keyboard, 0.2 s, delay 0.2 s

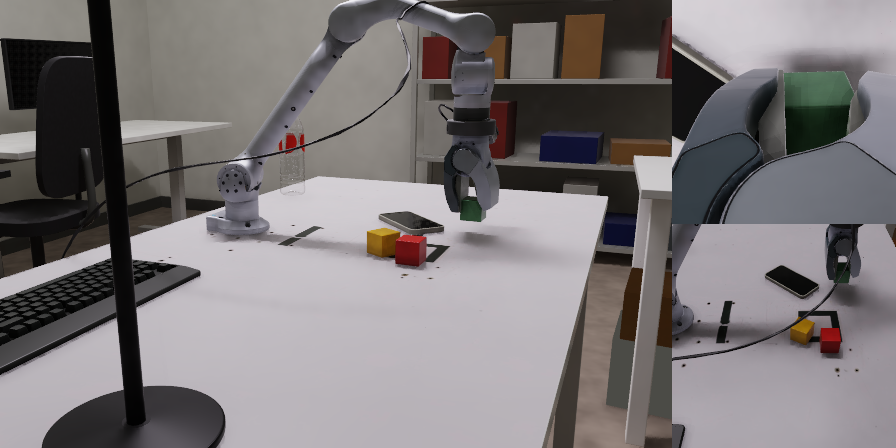R 252 246 1169, 0 100 0, 89 0 -45, 43. Camera 304, 0 23 97, 100 1 0

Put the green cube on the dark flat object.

> a20 f1 w18 e9 x43
